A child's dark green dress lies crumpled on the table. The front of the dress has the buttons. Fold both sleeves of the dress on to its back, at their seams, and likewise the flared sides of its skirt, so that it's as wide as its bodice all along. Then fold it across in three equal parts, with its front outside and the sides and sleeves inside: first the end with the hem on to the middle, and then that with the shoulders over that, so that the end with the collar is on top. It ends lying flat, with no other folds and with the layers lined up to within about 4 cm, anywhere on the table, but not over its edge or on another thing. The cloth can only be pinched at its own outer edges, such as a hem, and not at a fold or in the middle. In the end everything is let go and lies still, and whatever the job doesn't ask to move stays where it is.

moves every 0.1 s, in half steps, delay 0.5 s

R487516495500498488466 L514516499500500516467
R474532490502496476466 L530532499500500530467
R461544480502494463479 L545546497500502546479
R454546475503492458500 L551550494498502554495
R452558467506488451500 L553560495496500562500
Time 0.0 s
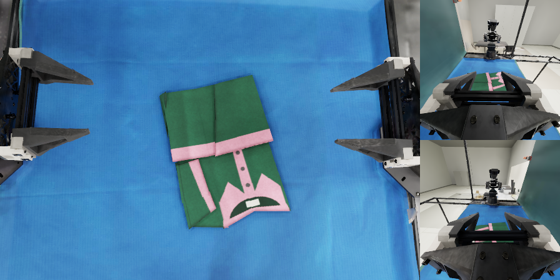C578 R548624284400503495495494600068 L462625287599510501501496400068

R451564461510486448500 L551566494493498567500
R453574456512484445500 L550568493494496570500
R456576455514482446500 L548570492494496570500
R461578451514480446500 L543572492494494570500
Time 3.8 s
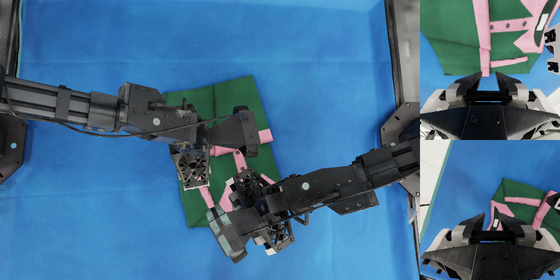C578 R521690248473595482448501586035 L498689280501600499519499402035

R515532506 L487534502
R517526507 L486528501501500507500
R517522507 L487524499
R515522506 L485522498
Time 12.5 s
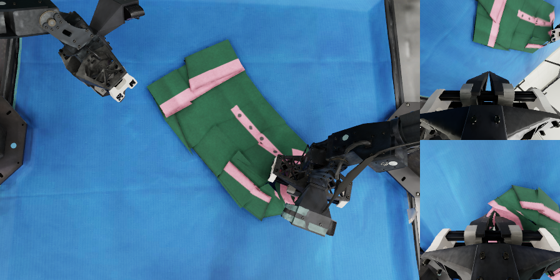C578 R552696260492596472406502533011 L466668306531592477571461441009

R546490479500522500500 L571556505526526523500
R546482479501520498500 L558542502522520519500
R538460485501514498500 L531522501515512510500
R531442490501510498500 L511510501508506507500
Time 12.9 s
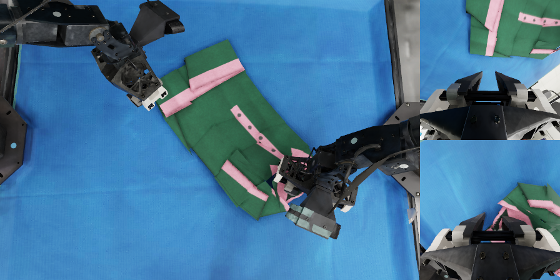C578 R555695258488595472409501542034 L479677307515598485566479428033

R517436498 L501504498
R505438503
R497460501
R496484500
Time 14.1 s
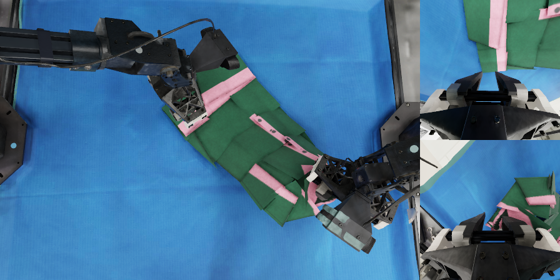C578 R563679254484595474417502556034 L490685308501600499557498418033

hold
hold
hold
R501508498500502500500 L527492492504496493500
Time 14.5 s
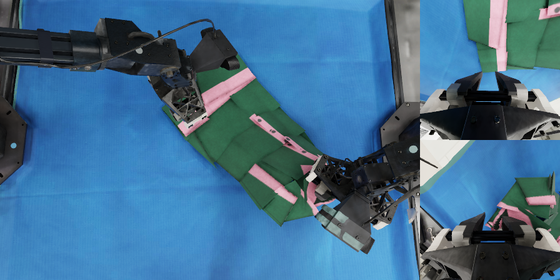C578 R562679254484595474418502557034 L490685308501600499557499418033

R503516499500504500500 L555486480509494489500
R504526497502506501500 L582480468511494483500
R510534499501508498500 L594476463513496480500
R514536496501508498500 L597484460516496479500
R516536495502508496500 L600492459516494479500
R517536494502508496500 L598504456516494479500
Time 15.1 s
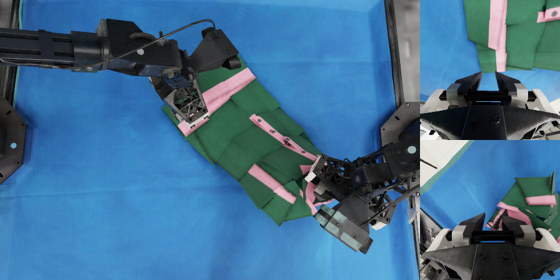C578 R561680254482595474419501559034 L496684306505600502560499420033

R519536495502506496500 L596512455517494477500
R516534495501504498500 L586516461516494479500
R515528497501504498500 L577516465514496483500
R516520500 L549504481509500487500
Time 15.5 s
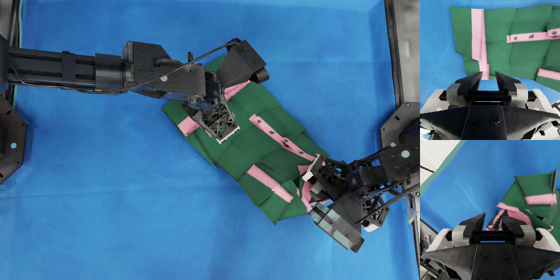C578 R561685254481595476424501565034 L512682298515598511563499423033

R516512500 L524496493504502493500
R514508499 L510490503
R513508501 L508488507
R513508501 L505490507
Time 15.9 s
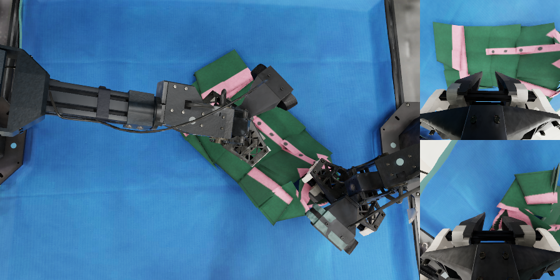C578 R561690253479595476426501568034 L526687291524595520566499425033

R513506501 L506490506
R512506500 L503492506
R507502499 L503492506
R504502500 L503492504
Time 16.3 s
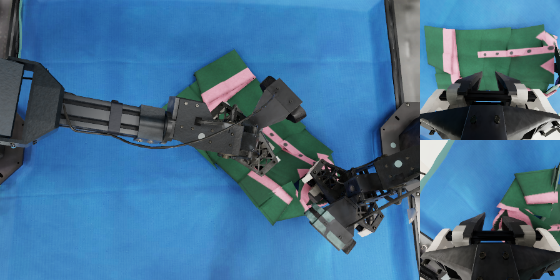C578 R562690253480595477427501568034 L527687290526594521566499425033

L503494504
L501496503
L502496501
L500494500
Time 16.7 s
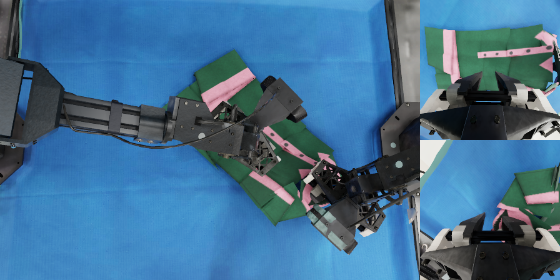C578 R563691253481595477426502568034 L528687290526594521566499425033

hold
L500496500
L501496498
hold
hold
L501496498
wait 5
L515516497
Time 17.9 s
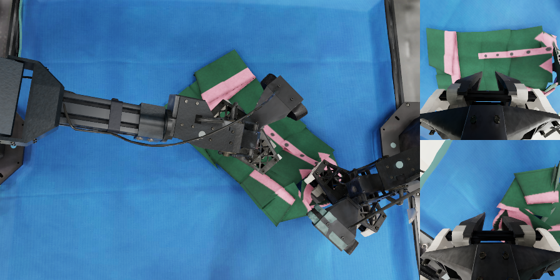C578 R563691253481595477426502568034 L528686290527594521566498425033

L529532493
L528546490
L520558493
L511554492
L505554496
L500550496
L500550496
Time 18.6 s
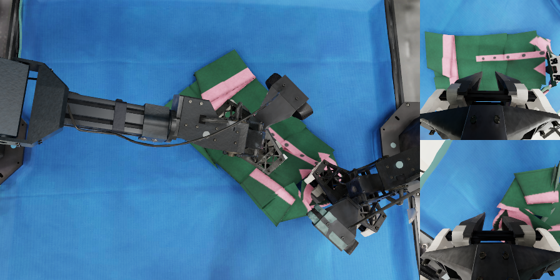C578 R563691253481595477426502568034 L532688290528594521566497425033

R502500496 L496548495
R506500494501500503500 L494548494
R512500486504500505500 L493540496
R519500483506500506500 L489536496502498505500
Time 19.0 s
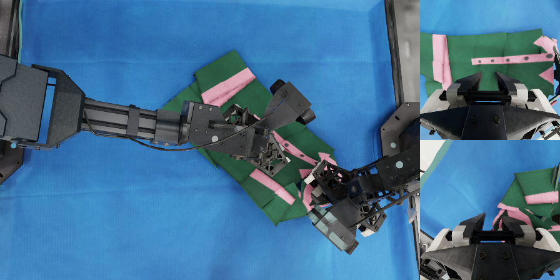C578 R563691253481595477426502568034 L534693290528594521566497425033

R521498479507498508500 L489534496501498507500
R519496478509498509500 L489532496501500507500
R520494477509496509500 L486534501501498507500
R520492477508494511500 L485536506501496507500
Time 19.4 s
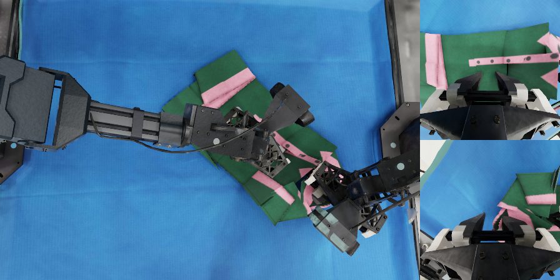C578 R564691252480595478427501568034 L535696290530593521565496424034

R514480478508492514500 L484534512500496509500
R512472479511490513500 L486528517502498508500
R509466480512490516500 L482530520501498510500
R504462480512492516500 L481532522501498510500
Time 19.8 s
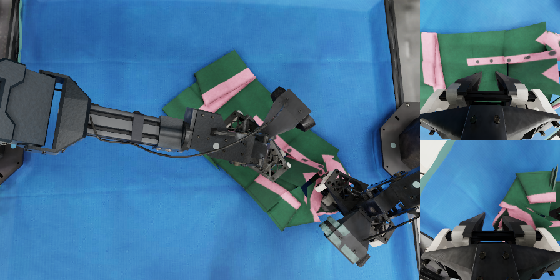C578 R568692249477596483429495570035 L535695287531593521565495424034

R498468478505492512500 L479534522503498511500
R492478482500492509500 L478536524503496511500
R490484485496496507500 L479536522503496511500
R491488488497498505500 L479534521501498510500
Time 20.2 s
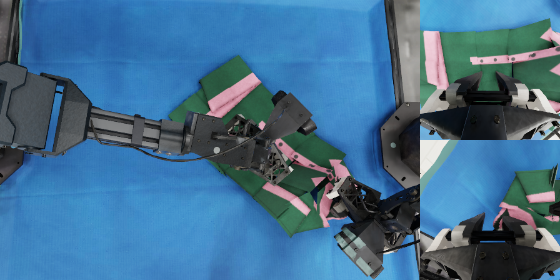C578 R572689248471595491429486569035 L536695286532592520565494424035

R492488486 L480532516501498510500
R492488486 L481530514501498510500
R493492492 L482532513500498509500
R496496495 L483530511500498509500
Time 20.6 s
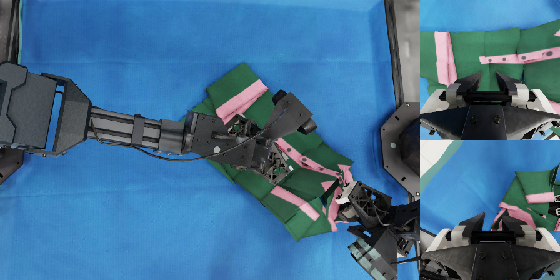C578 R572687247469595492428482567035 L536695287532592521565495424035

L483528511500498509500
L484528512501498507500
L484530509501498507500
L485528510501498507500
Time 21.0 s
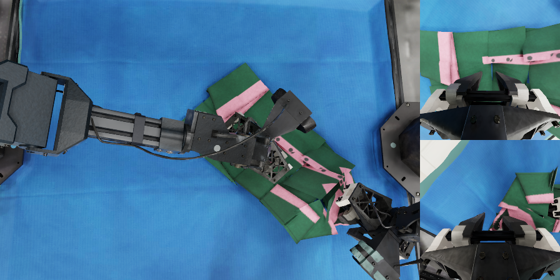C578 R571686245467594490428482566035 L536696288531593521565495424035

L484528509501498507500
L484528512501498507500
L484528509501498507500
L485528510501498507500
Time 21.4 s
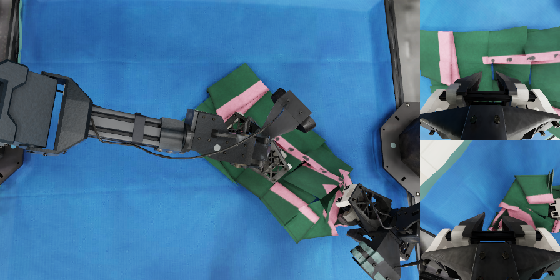C578 R571686245467594490428482567035 L536696288531593521565496424035

L485528510501498507500
L485528510501498507500
R496512507497500485500 L485526510501498507500
R494522511494502469500 L484526507501498507500
R488530518489510457500 L484524507499498506500
R488534521487514454500 L486522508499498506500
R491534520487514454500 L486522508499498506500
R495532518487512457500 L486520504499498506500
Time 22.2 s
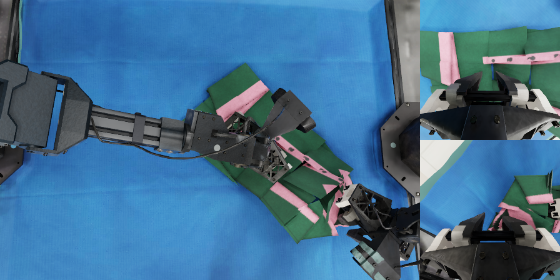C578 R571687245472595489425485564035 L536696288531593521565496424035

R502520513485510462500 L487518507499498506500
R508510511479508468500 L486520504499498506500
R512504511498506495500 L486520504499498506500
R514504517520506518500 L487520502
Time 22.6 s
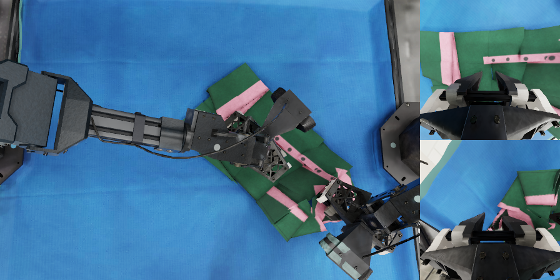C578 R569692248496599484426508566035 L535696288530593522565496424035

R520502513505500503500 L486522504499498506500
R525502512481496480500 L489518503
R521504523496504491500 L490520501
R517504523517510514500 L489518503
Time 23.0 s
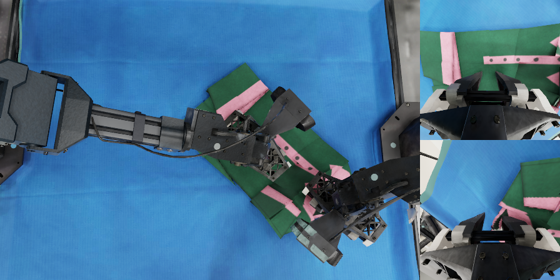C578 R568693250505598480430518570035 L535696289530593522565497424035

R525504514505500503500 L489520503
R526502510481494480500 L487522502
R522506521488504484500 L489520503
R520506522506510501500 L487522502
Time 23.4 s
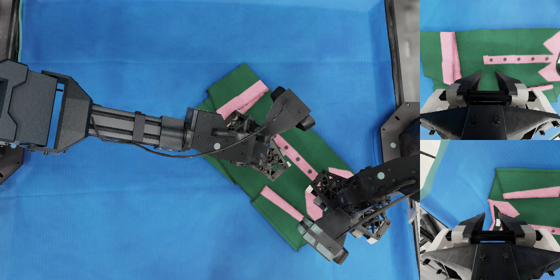C578 R570693252505598480431518570035 L535696289529593522566497425035

R519504511511502506500 L490520501
R515504506505498503500 L490518501
R514506508 L488520500
R512504507 L490520501
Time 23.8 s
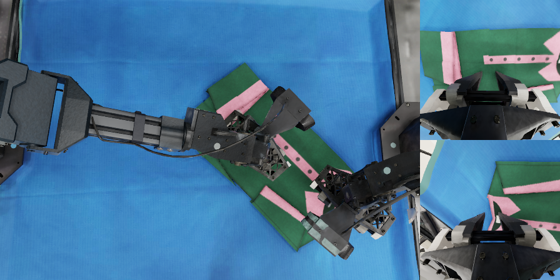C578 R572693254507597478430520568035 L535696289529593522566497425035

R512504507 L490522501
R512504507 L490520501
R511504506 L490520501
R507502504 L490522501
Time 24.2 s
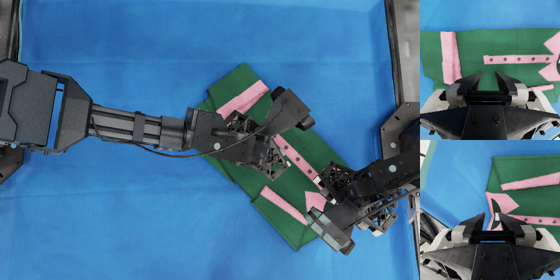C578 R573693254503598481429516569035 L535696289529593522566497425035

R504502502 L490522501
L490520501
L490520501
L490520501
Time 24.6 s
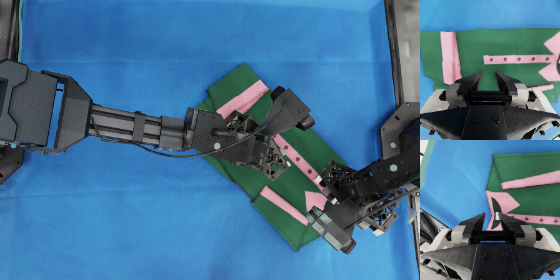C578 R574694255504598481429516569035 L535696289529593522566497425035

L490520501
L490522501
L490520501
L490520501
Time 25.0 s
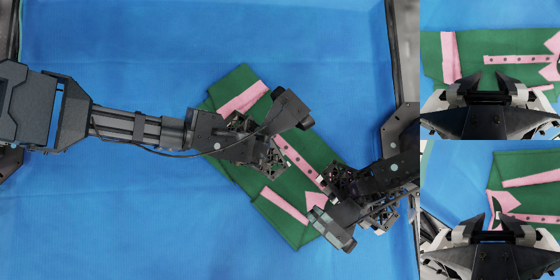C578 R575694255504598481430517569035 L535696289529593522566497425035

L488520500
L490520501
L490520501
R498472504502502501500 L481492497
R494444506502506501500 L474466493499498506500
R478438502510530503500 L462442490494500511500
R462446495518556505500 L456422492490500510500
R455462487521566507500 L458422493488498509500
R454474479522568510500 L458434497487498511500
R453484478520568513500 L457454499487498511500
R452488480520568518500 L457464499485498510500
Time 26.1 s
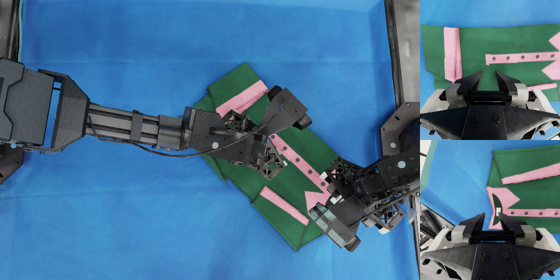C578 R575688256504599483437516576035 L530695289523595521567500425035

R453494478515568522500 L456476496485498510500
R453498478513568526500 L456482496485498510500
R451506477509568530500 L456488496485500510500
R451510477505568532500 L455490498485500510500
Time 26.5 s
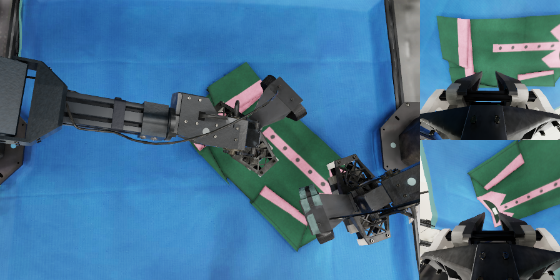C578 R567683255496600496480503598035 L522686289515598514567501426035

R457510479504556530500 L462492499486498508500
R461508480503548527500 L467494498487498507500
R473502483501524519500 L482490495492500502500
R484498487501506510500 L491486495
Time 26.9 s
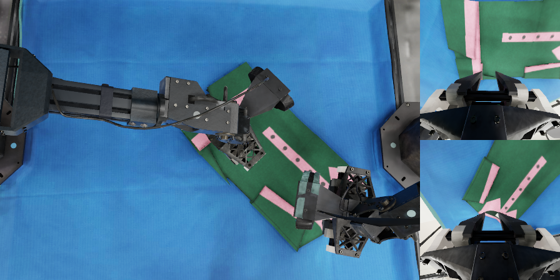C578 R560684253485598510530495595035 L514685289506600506568500427035

R488496489500496504500 L499486493
R491496488 L501486494
R491494491 L503486495
R491494491 L503486495
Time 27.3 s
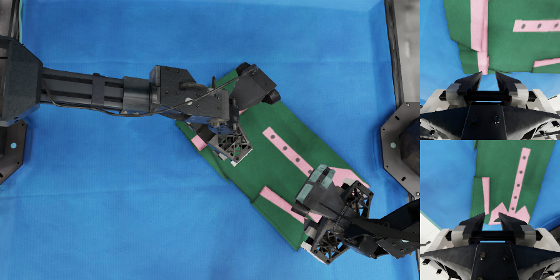C578 R555686252475595518561500580035 L508686290500600499569500428035

R493494492 L501490494
R497496494 L500494496
L501498498
L500500496
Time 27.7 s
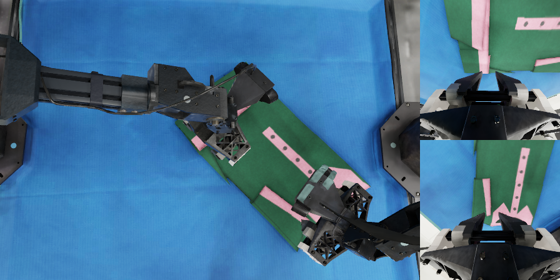C578 R554686251475595518560501580035 L508685289500600499569499428035

hold
hold
hold
L502520508500502500500
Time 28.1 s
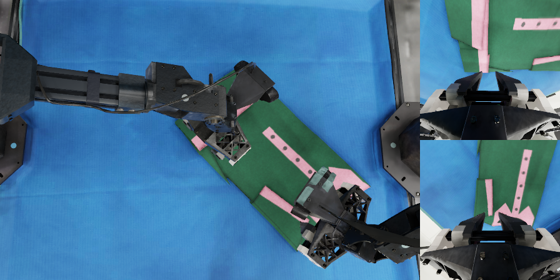C578 R554686250473595517559502580035 L508684289501600499569498428035

L501544514500506500500
L499550513500506500500
L497550514
L493546512
L493544508
L493542508
L492542507499498506500
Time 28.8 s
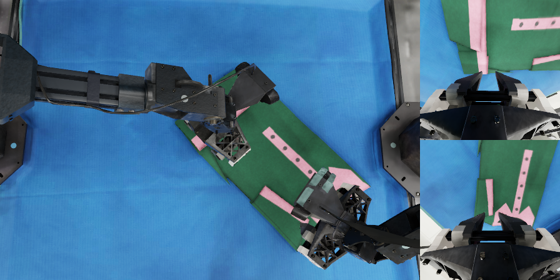C578 R554686250473595517559502581035 L509688290504600499566497425035

L493534508
L493526508
L493522508
L494520506
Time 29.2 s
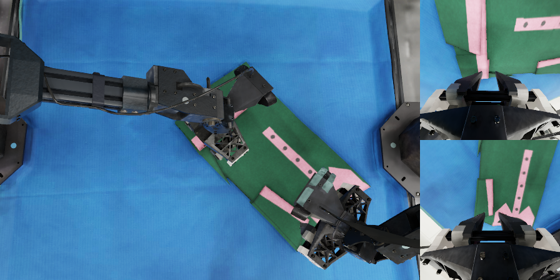C578 R554686250473595517559502581035 L509692290504600499566497425035

L494520506
L494520506
L496514507
L495514504
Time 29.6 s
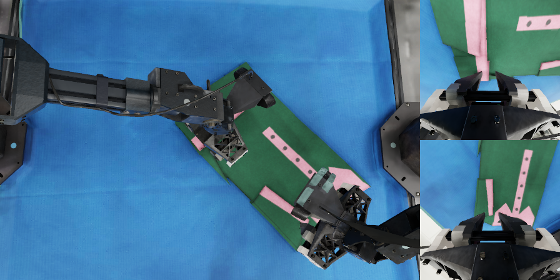C578 R554686250473595517559502581035 L508693290503600499566497425035

L496510503
L496510503
L496510503
L496510503
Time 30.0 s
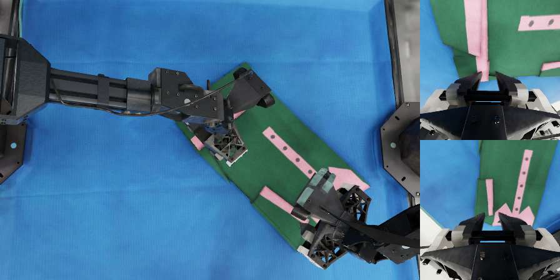C578 R554686250473595517559502581035 L508694291503600498566497425035

L495512504
L498510504
L498510504
L496512503
L498508504
L496512503
L496502503
L495494504
L497486505
L501478503
L501480503500500500466
L507480504501500498466
L508482502500500496479
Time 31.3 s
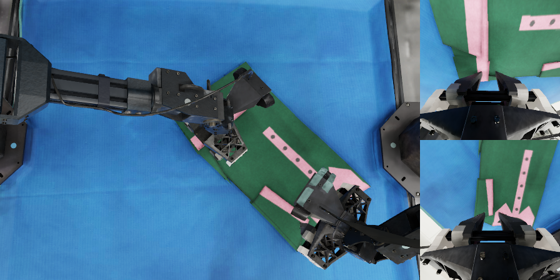C578 R554686250473595517559502581035 L508694291501600498567498425035

L509484500500502496488
L509484500500502496488
L509484500500500496488
L509484500
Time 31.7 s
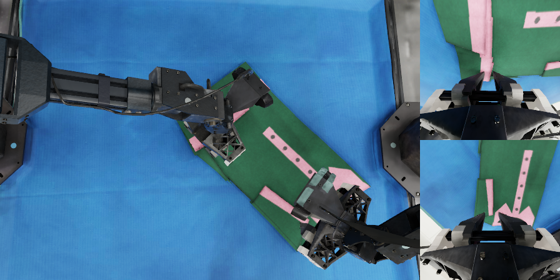C578 R554686250473595517559502581035 L506694291499600498567499426013

L506486501
L504488500
L502494501
hold
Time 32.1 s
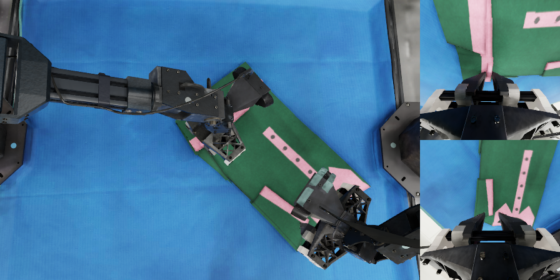C578 R554686250473595517559502581035 L507694291499600498566499425013

hold
hold
hold
hold
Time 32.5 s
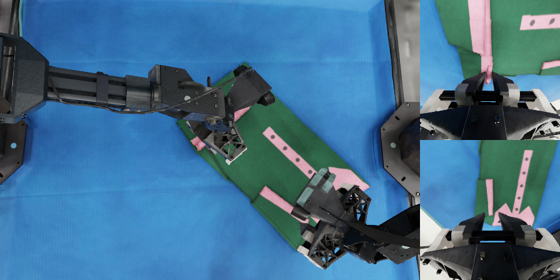C578 R554686250473595517559502581035 L507692291501600498566498425013

hold
hold
hold
L497482501499500497490
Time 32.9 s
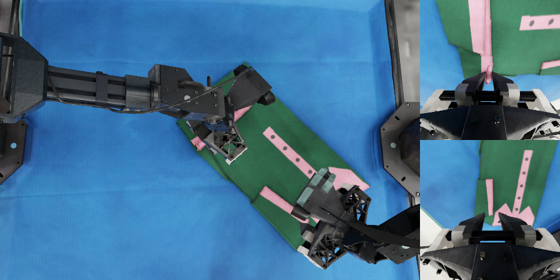C578 R554686250473595517559502581035 L507692291501600498566498425013

L498466504497500496490
L490450510492500493490
L480448516488500493490
L469450527483500489490
L462454536480500487490
L456464542477498483490
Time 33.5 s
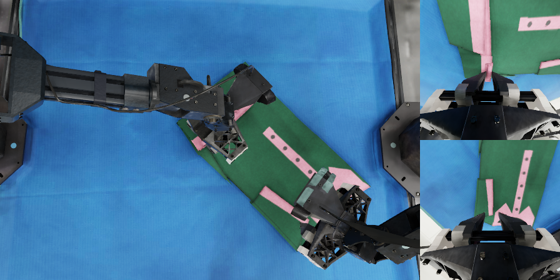C578 R554686250473595517559502581035 L508689291503600498566496425013

L452472546476498482490
L466490529483498489490
L480502512490498497490
L489512494
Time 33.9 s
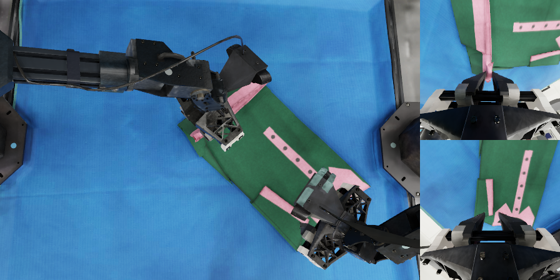C578 R554686250473595517559502581035 L504677297513598487564482426013

L492514489
L492514489
L492514489
L495512493
